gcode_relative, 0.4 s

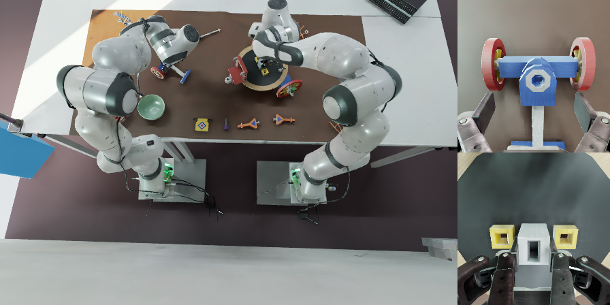R 518 -137 121, -1 0 -100, 91 41 0, 33. L 525 345 82, 20 48 -85, 91 -42 -3, 88. Camera -219 11 1142, 25 1 -97, 3 -100 0

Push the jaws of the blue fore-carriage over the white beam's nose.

T1 G91 G1 X0.0 Y0.0 Z0.0 A0.0 B0.0 C0.0 S0.4
T2 G91 G1 X3.2 Y5.6 Z-8.9 A0.0 B0.0 C0.0 S88.1
